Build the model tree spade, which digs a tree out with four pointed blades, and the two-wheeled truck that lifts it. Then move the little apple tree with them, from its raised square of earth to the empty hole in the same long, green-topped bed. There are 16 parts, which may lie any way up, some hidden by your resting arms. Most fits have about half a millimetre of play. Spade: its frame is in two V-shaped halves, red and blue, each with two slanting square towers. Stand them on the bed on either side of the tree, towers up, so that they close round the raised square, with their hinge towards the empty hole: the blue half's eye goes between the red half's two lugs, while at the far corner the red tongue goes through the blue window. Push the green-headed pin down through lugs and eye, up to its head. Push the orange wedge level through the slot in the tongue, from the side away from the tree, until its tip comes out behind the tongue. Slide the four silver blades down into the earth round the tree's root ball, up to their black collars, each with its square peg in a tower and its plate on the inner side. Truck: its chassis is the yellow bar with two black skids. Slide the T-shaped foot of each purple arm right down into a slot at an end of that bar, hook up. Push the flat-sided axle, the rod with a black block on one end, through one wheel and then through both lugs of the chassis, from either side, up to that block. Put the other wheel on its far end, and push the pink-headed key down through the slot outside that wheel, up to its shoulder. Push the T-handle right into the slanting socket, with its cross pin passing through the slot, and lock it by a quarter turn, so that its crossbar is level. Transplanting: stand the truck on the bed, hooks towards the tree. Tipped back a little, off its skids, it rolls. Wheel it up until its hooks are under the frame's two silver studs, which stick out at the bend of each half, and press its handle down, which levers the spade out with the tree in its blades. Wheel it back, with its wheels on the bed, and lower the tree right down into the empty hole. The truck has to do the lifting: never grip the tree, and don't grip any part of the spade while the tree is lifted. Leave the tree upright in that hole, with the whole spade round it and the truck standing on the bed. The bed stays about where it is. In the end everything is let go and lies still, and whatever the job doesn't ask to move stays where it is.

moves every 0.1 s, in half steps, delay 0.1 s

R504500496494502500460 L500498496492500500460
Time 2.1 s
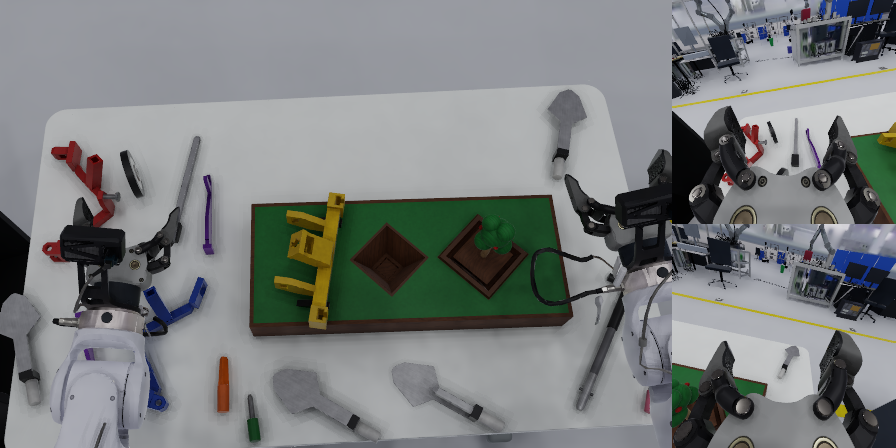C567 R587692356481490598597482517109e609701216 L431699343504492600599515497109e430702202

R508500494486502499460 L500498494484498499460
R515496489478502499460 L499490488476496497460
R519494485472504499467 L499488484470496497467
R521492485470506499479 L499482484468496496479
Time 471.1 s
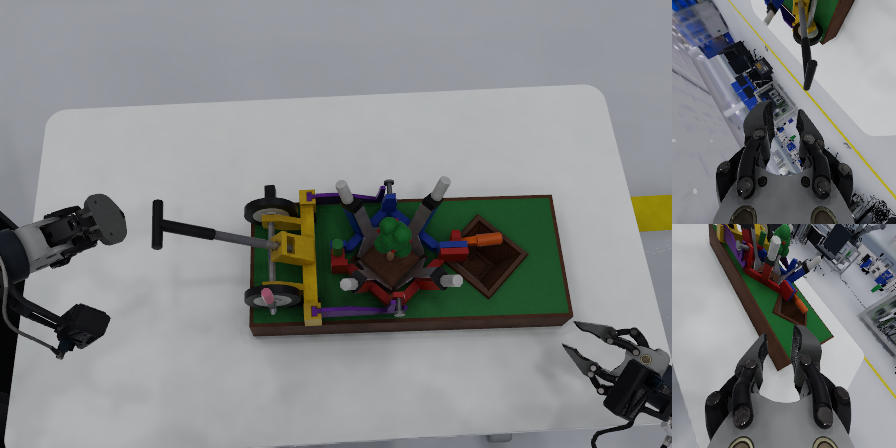C567 R577725305422520560547454575029e646639245 L434682328566551555441581496029e386638215

hold
hold
hold
hold
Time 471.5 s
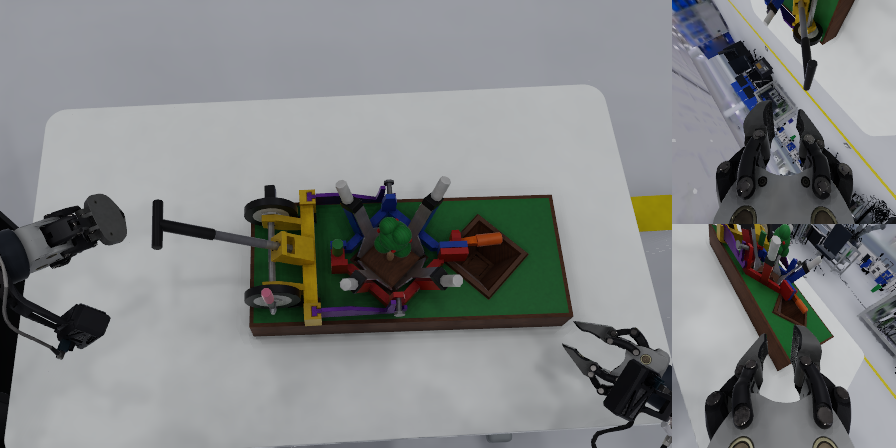C567 R577725305422520560547454575029e646639245 L434682328566551555441581496029e386638215

done
